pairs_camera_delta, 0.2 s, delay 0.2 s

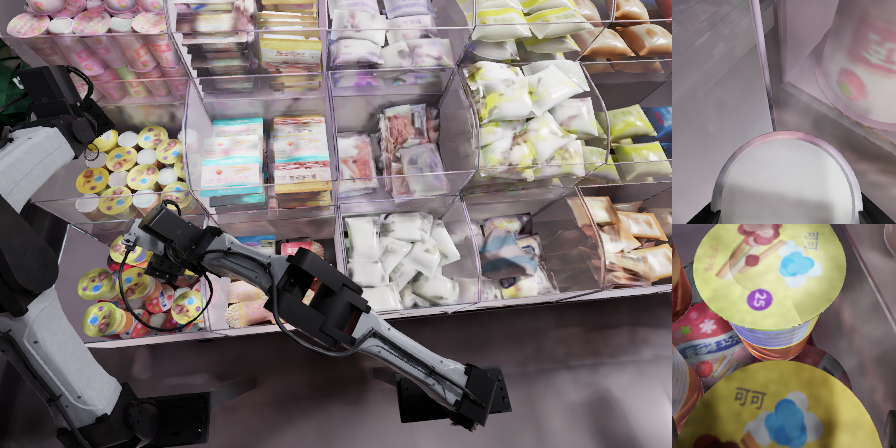R -403 66 706, -76 14 63, 17 -90 40, 81. L -559 -225 675, -57 -33 75, 74 -61 30, 46. Camera 705, 4 -40 -92

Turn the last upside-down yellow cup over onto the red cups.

R: position x=-1 y=-4 z=-6 rotation rx=+0.4 ry=-0.2 rz=+0.2 grip=+1 | L: position x=+6 y=-2 z=-27 rotation rx=-0.2 ry=+0.2 rz=+0.4 grip=-11
